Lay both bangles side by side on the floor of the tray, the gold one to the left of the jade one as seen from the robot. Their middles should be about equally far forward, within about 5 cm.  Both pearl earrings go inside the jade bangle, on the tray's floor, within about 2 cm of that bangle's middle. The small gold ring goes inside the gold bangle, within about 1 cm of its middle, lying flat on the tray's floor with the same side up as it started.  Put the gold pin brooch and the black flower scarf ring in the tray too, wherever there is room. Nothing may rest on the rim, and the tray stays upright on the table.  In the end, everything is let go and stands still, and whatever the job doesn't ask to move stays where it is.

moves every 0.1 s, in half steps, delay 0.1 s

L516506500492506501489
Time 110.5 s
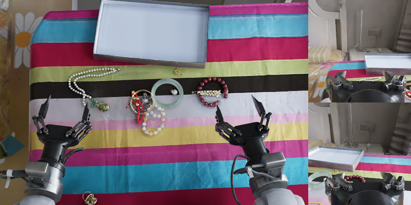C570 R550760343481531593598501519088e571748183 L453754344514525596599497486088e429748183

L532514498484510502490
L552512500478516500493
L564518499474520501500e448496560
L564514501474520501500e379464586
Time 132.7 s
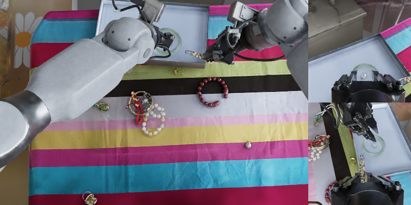C570 R531767375452587515532501595011e600688280 L510768389529582550586501449050e433668291

R481494566500526500490 L480492444500500500506
R483496566500528500490 L481498440
R483496568500528500490 L480498444
R485504564500526500490 L478500442
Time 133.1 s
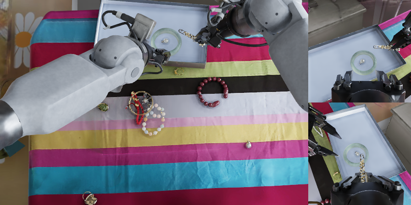C570 R528766388456587524549501587011e589689285 L506766378528582550586501450055e422664287

R485510564502528500490 L477502440e460476482
R489532549500518500490 L475504440e462476482
R492552533498506502490e426500520 L474502443
R506558517 L474504443
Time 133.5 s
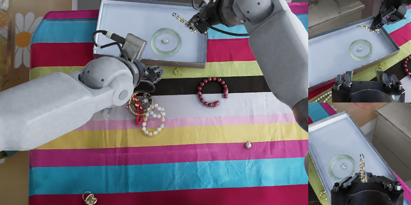C570 R523772398458586529559502581011e577691289 L500767366529582550586501449055e413661283

R517552508 L476502442
R510536503 L475502440
R500526500 L474502443
R500510502502500498514 L474502443500498500500
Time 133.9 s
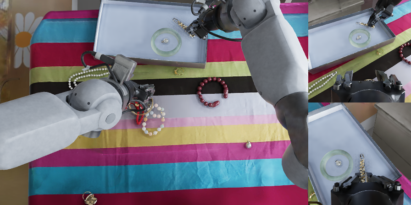C570 R525780399459586529560502580011e570692290 L495767355529582550586501449055e405659278

R502502500502500498514 L474502443
R502500500500500498511 L477502440
L476502442e458510468
R500480502 L476502442e458514464
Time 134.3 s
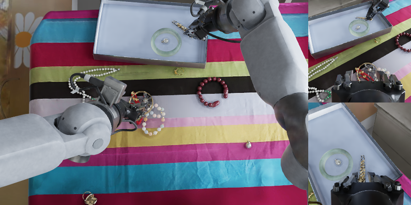C570 R525780399459586530560501580023e570692290 L490767345528582550587501450055e399659273

R500460502 L477504440
R496436496 L480502444
R487428487502502498500 L476502446
R483444488 L484500464
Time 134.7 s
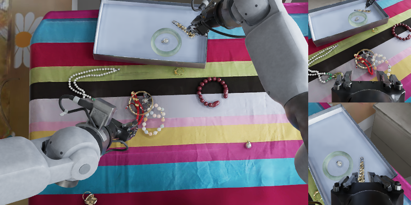C570 R527771398462588530562500578023e578688289 L485768333528582550587501450055e390661266

R466468468502500500540 L482502462
R466486447502504498540 L477502452
R470500431501500492540 L474504443
R468504427499498490524 L476502442e465516456
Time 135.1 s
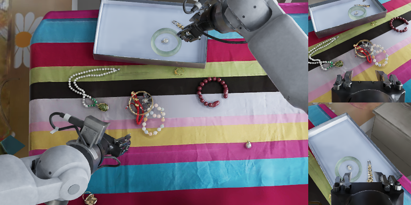C570 R521766392462587533565499576060e588681288 L481768325528582550587501450055e386661261

R466506427499500492512 L474502443e464518452
R468504431501502494500 L475502440498498498500
R466506429500502496500 L476502442
R466506429498502496500e508464497 L476504442
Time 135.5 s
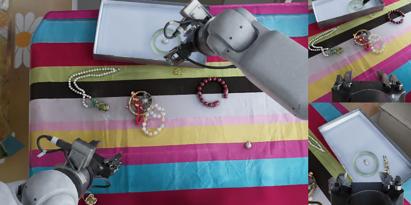C570 R513767377467588534567496574077e593669286 L475768313528582550587500450055e378663250

R468504431500502496500e506468497 L475504440
R468502433501502494500 L475504440
R468504429 L473504441500498500500
R462502430498502498500 L473504441e473516435
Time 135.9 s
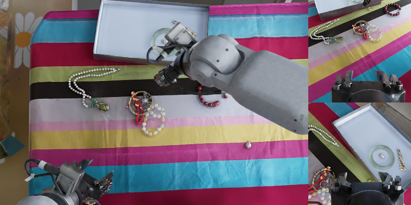C570 R507767364471589535568493573077e594665286 L470768302528581551587501451055e373664239

R466504433498504496500e491474505 L475506438e474516430
R467504437e483466508 L478504446
R479500458502500496500 L486504461
R486504465 L488504465
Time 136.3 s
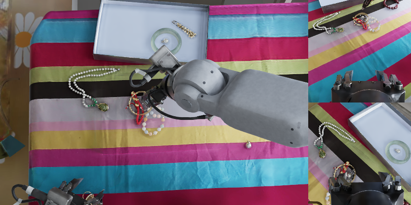C570 R502768353474590536570492571077e593661286 L466769292528581551587501451055e368665227

R484504468e479468506 L486502467
R482502468500500498500e473458509 L488504467
R491500477 L491502473
R492502481 L491502477
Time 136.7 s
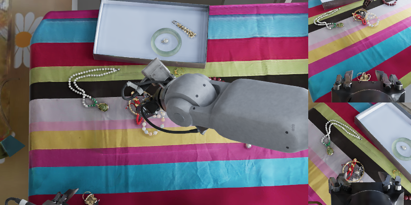C570 R499768347475590536571491570077e590656287 L463769286528581551587501451055e367665219

R494504483498502498500e474466505 L494502481
R494502485e469456507 L494502485
R497498488 L494502485
R499502488 L494502485
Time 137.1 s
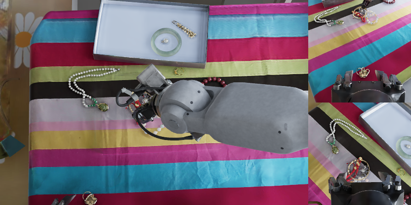C570 R497768344475590536571492570077e586652288 L462769284528581551587501451055e366665215

R494504487500502498500e476474505 L494504485
R497502492e478474502 L497504490
L500502496
R506500503
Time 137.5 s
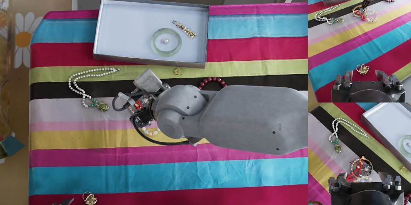C570 R496769342476590536571491569077e584649289 L461769282528581551587501451055e366665212

R504500502
R504500502
hold
hold
hold
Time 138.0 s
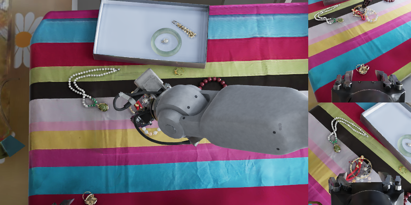C570 R497769342477590536572491569077e583649289 L461769282528582551587501451055e366666214

hold
R496512504 L501510506500498500500
R493522509502500500500 L503520512
R487538511 L504536520
R486548516502498498500e464524516 L505546524
R490544515e467520514 L502542522
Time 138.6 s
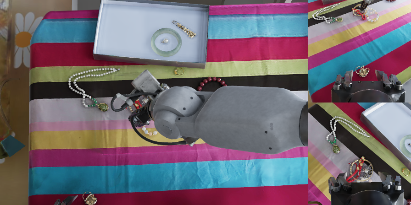C570 R495774344477590537571490569077e581652290 L463774285528581551588500452055e367666221

R494534515 L504534518
R497522512 L504522514
R497514506 L501514510
R498506504500500500460 L499506506500500502460
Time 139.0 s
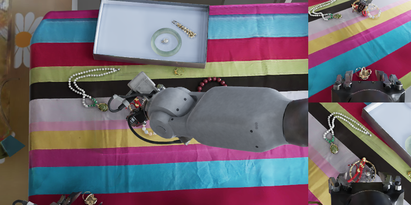C570 R493780347477590537571489569077e576655292 L464780288528582551588500452055e369668230

R498504502500500500460 L496502504500500502460
R498502500500500500460 L498498504500498500460
R498502498500500500460 L498498504500498500463
R498502498500500500460 L498498504500500500463
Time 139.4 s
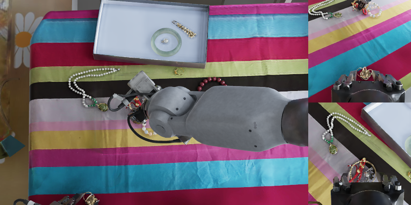C570 R493780347477590537571489569062e576655292 L464780288527582550588500452037e369668231

R498502498500500500460 L498498504502500500463
R498496498 L498492502
R500490498 L498488498
R500474498 L500472500
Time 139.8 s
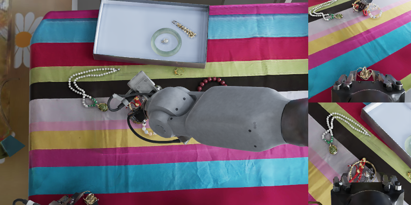C570 R493780347477590537571489569062e576655292 L464779288527582551588501452037e369668230

R500456502 L502456502
R500438504 L504436504
R500430502 L504424504
R498454502 L505450506e491498459
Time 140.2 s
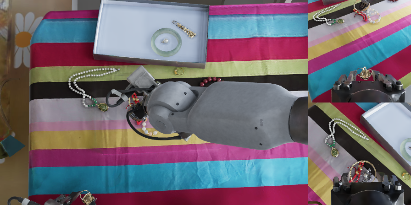C570 R493771347478590537571489569062e578650291 L463770287526582550588501452037e368666224

R498482502 L505480506e496504482
hold
hold
hold
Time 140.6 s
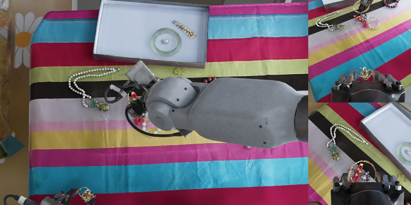C570 R493767347477590537571489569062e579647290 L464766288527582551588501452037e367666219

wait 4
R498500516500500502490
R497500530500500504490
R496498557503502508490
R494498571503500508490
R496498569503500508490e483508506
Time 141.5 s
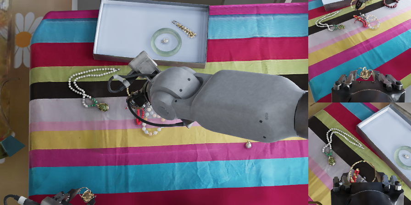C570 R492767354474589538571492569062e578649290 L464766288527582551588501452037e367666220

R496496569503502508490 L503500510
R498498575503502508490 L504500520
R498498571503502508490 L501500526
R500500570505502508490 L503498544
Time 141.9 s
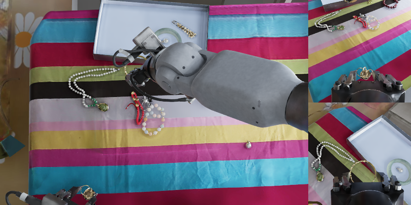C570 R491766369468586539572496569063e575652292 L464766291527582551588501452037e368665223

R496500573505500508490 L509498559
R496498569503502506490 L507498562502498500490
R498502569503502506490 L505498566
R498510569503500508490 L508498574500498502490
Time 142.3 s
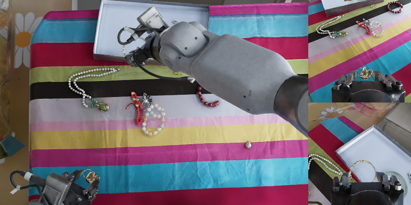C570 R490766381464584540573498569063e571657293 L466766300527582550588500453037e370665231

R500512568503502508490 L509498578
R504530552 L507498578502498502490e519506548
R502546536e476560503 L506498576e519508544
R501556524e478562500 L508498574502496500490
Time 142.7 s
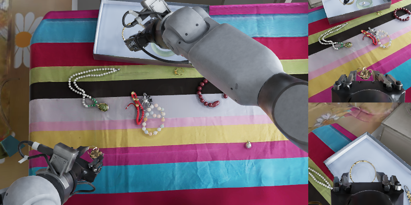C570 R490772392461582541573500569063e564666295 L468766316526582551589501453037e374665243

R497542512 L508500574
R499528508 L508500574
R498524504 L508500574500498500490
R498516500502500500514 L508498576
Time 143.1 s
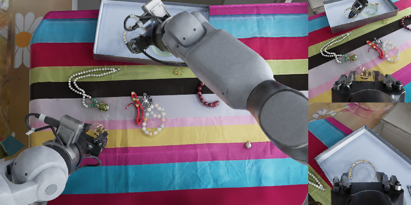C570 R490779394461582541573501568063e562673295 L471766330526582551589500455037e379665252

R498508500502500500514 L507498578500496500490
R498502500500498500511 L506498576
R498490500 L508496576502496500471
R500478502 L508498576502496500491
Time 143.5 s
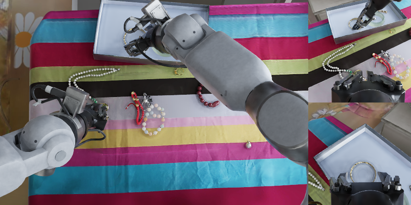C570 R489779394461582541573501568074e561673295 L473766345525582552590500456000e385666260

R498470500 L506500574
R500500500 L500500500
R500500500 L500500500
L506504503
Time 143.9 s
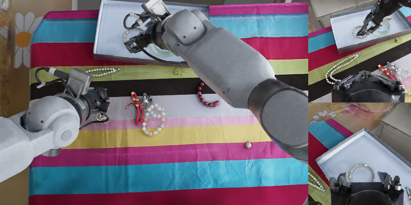C570 R490777394461582541573501568074e562672295 L474766350525582552590500457000e388666264

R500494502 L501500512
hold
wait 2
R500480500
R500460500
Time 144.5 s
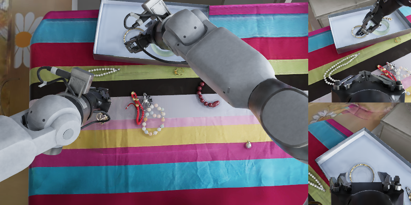C570 R490776394461582541573500569074e563671295 L474766352525582552590500457000e388666264

R511446491500504500460
R521448474500506500460
R531472454498506500467 L498500498498496500540e507484505
R534492444498504500486 L498502496498492500540e509482509
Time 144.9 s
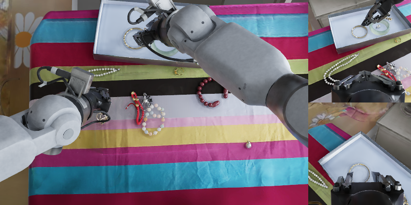C570 R495766390463582543576500565035e572663293 L474766351524582552591499459008e389665265

R538502440498504500500 L497502494498486500537
R540502441498504500500 L500504486496482498518
R540502441498504500500 L504502483496480498506
R540502441498504500500 L506502483494478499500
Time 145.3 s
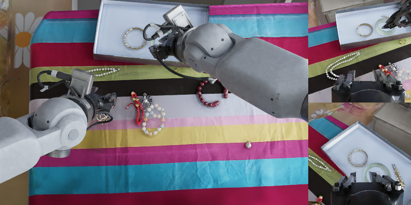C570 R505766379465583544578500562031e585658289 L473766350517583553596499470045e391665267

R540502441498504500500 L508504483494478499500
R542504443498504498500 L506502485496478498500
R544504443498506498500 L504504483494476499500
R542502443498506500500 L504502483494476499500
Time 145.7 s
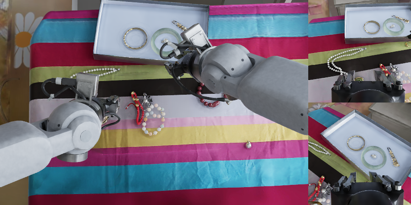C570 R513767369468584544580500559031e595655285 L473767348510585552599498485045e393666269

R542502443498504500500 L504502485496478498500
R544504445498504500500e541482471 L504504483496478498500
R544504445498506500500e541484469 L504504483494476499500
R544504445498506498500 L504502483494476499500e513520513
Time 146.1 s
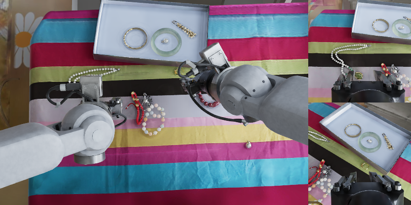C570 R523767359469584545583500556031e605653278 L473767345501586551600497503045e396668272

R542502445498506500500 L502502486496476498500e513522511
R544502445498506500500 L502506484494476497500
R546502445 L502504484494476499500
R544502445500504498500 L500502486494476499500
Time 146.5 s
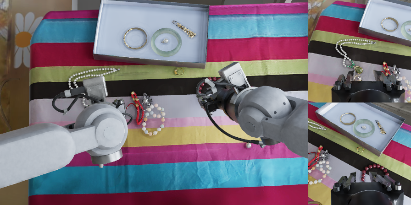C570 R534768346472585545585501552031e615651270 L473768342492588547597497523045e400671275

R544502447500506498500 L504504483494478499500
R542502445498506500500 L500504486496476500500
R544502447498506500500e548512444 L502504486494476499500
R546502447498506500500e548516440 L502504484494476499500
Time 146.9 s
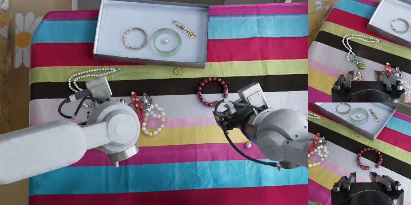C570 R544768336475585546588500548031e624652259 L474768339485590541592497539045e404673277

R542504445498506500500 L498502486496476498500
R544504445500506498500 L502504484494476499500e522494516
R544502447498504500500 L500504484494476501500e524492515
R539502451498504500500 L499502488496478500500
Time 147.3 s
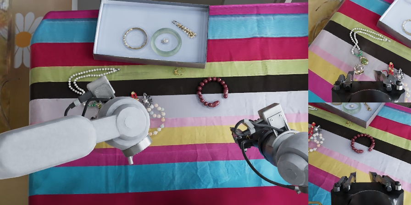C570 R553769326477586546589500545031e632654249 L474769337480591536585498553045e407673280

R527500469 L497504490496486500500
R519502472500502500500 L499502490496488500500
R521500475500504500500 L501502488496486500500
R521502475 L501502490496488498500
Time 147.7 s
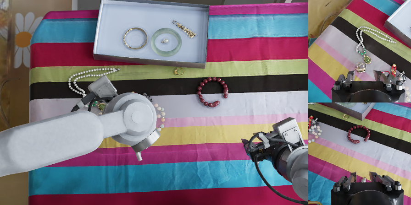C570 R559770318478586546591500542031e637656238 L473769335476592531578499563045e410674281

R516500482 L499502492496490498500
R512502485498502500500 L499502494498490500500
R511500487 L501502492498492500500
R509500489 L501502492498494500500
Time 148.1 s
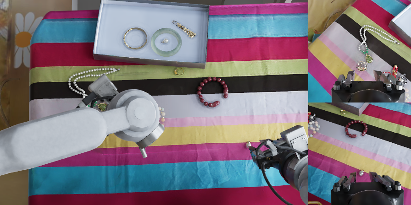C570 R562770315479586546591500541031e639657233 L473769334475592529574500567045e411674282

R509502489 L499500492498494500500
R509502489500502498500 L499502492498494500500
R509500491 L499502494498494500500
R503500494 L499502494
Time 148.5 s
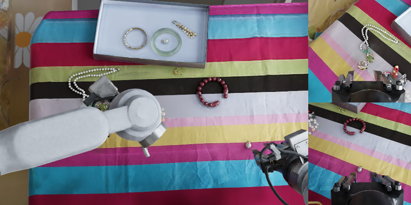C570 R564770313480587546592500540031e640658230 L473769333473592527572500570045e412674282

L502500496
L500500496
L500500496
hold
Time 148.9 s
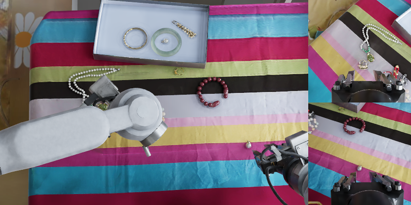C570 R564770313480587546592500540031e640658229 L473769333473593527571500570045e412674282

hold
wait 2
R494510505 L498512500500498500500
R489520509 L494524505500496500500
R489530511 L493534507498496500500
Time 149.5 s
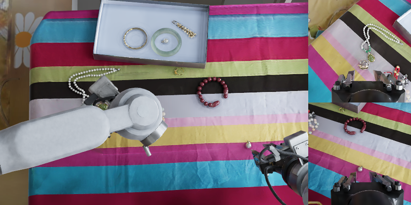C570 R563771313480586546591500540031e639658231 L473770333473593526570500571045e412675283

R491530513 L493534509
R493526513 L495530507500496500500
R495520511 L494522505
R497516510 L496518504
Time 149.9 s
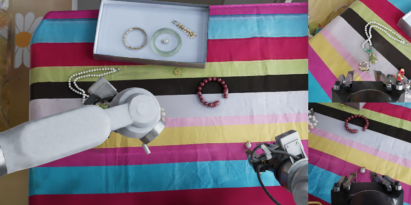C570 R561777315480587546591500541031e636657240 L471777334472593525568501573045e413678283

R497514510 L497516506
R497512512 L496516504
R499512510 L496516504
R499510508 L498512502
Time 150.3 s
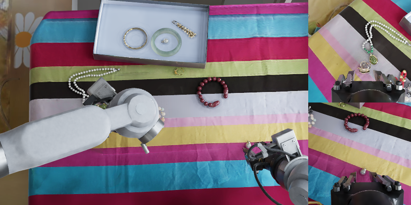C570 R560779317480587546591500540031e635658243 L471779335472593525568501573045e413679283

R499510506 L498510502
R497508508 L498510504
R499506506 L498508502e498514496
R498502504 L500504502e498512496
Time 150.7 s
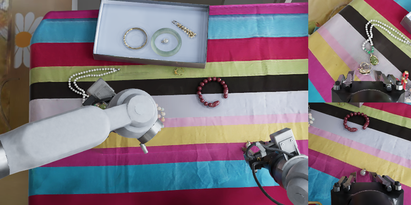C570 R560781318480587546591500540031e634658245 L470781336472593525568501573045e413680282

hold
hold
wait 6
R500504500
R500502500500500502470 L500500500500500500460
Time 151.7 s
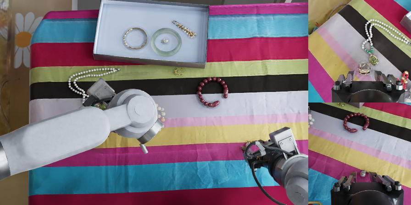C570 R560781318480586546592500540031e634658246 L470781336472593525568501573045e413682282

R502502498500500500470 L500500500500500500460
R506502499500500500482 L500500500500500500467
R502500500500500500489 L500500500500500500472
R500500500500500500489 L500500500500500500472
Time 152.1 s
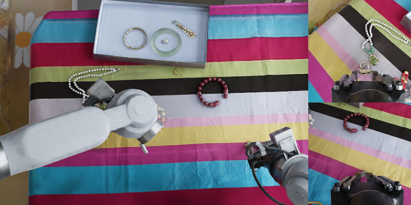C570 R560781318480586546592500540012e634658245 L470781336472593525568501573029e413682282

R500500500500500500489 L500500500500500500472
R500494498 L500494500
R500488498 L500486500
R498470500 L502468500
R494454503 L502454500
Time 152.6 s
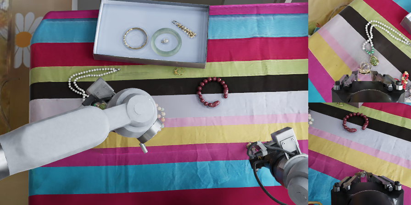C570 R561779318480587545592500540012e635657243 L470779336472593524568501573029e413680282

R494434505 L504438502
R492422505 L504426502
R493448507 L504452504
R492480505 L502482504
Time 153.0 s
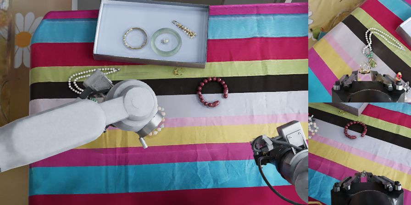C570 R560767318480587546592500540012e637656237 L470767336472593525568501573029e411675282

R496496500
R496496500
R496496502
R498496502
R498496502
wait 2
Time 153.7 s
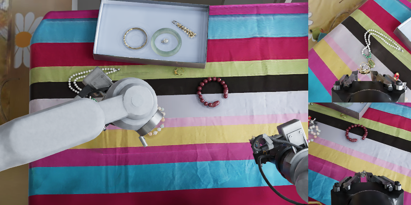C570 R560767318480586546592500540012e637655236 L470767336472593525568501573029e411674282

hold
L502500518500506500490
L504500534502512500490
R495500509498502500490 L504498554502516500490
R488500517 L505498564502522502490
R481500532500504498490 L504498570504522502490
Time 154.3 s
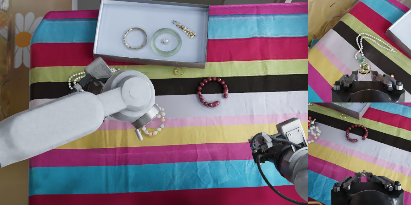C570 R558767319480587545592501540012e636655240 L471767345475592529577501564029e412674283

R480502538500506498490 L504498570502520500490
R475502543498506498490 L502498570502520500490
R475502545498508498490 L502498572504520500490
R471500549500506500490 L504498570504522502490e515516504
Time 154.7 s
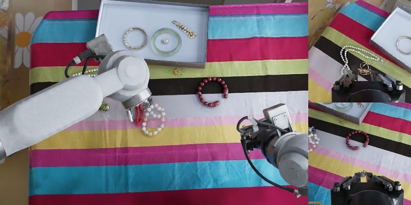C570 R553767327483588545594501535012e630652251 L473767359481592534587500549029e415674284

R473502549498506500490 L502498568502522502490e517520506
R473502549498508498490 L507500568502520498490
R473500551500508498490 L506498570502520500490
R471500547498508500490 L503498568502520502490
